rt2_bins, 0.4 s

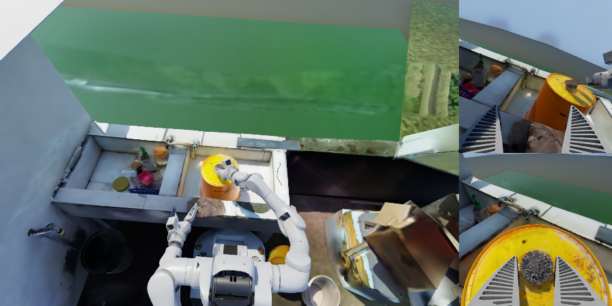R 655 101 169, 62 42 -67, 56 -83 0, 65. L 351 267 225, 92 1 -40, 14 -95 29, 119. Camera -100 30 1453, 56 1 -83, 6 -100 3

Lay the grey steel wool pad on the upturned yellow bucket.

0 117 120 153 128 128 128 57 128 128 128 128 128 128 3
